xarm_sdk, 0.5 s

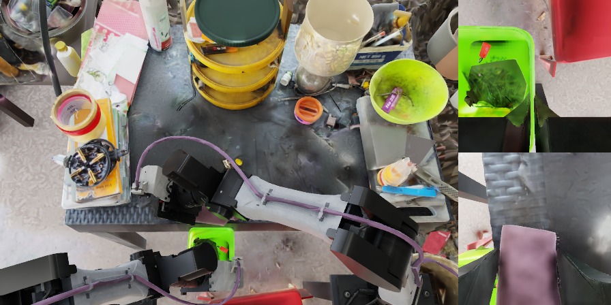R 203 164 34, 4 68 -74, 99 -10 -3, 62. L 41 93 -56, -4 -55 -83, -100 0 5, 1. Camera 39 47 815, 35 -1 -94, -1 -100 1
right.set_servo_cartesian([203.0, 164.2, 34.0, -177.6, -42.6, 82.8])
right.set_gripper_position(608)
left.set_servo_cartesian([40.7, 93.1, -56.4, 176.4, -33.6, -88.0])
left.set_gripper_position(11)

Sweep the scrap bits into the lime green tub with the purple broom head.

right.set_servo_cartesian([260.1, 160.8, 107.3, -182.9, -51.3, 87.2])
right.set_gripper_position(228)
left.set_servo_cartesian([40.6, 93.1, -56.4, 176.3, -33.6, -88.0])
left.set_gripper_position(0)
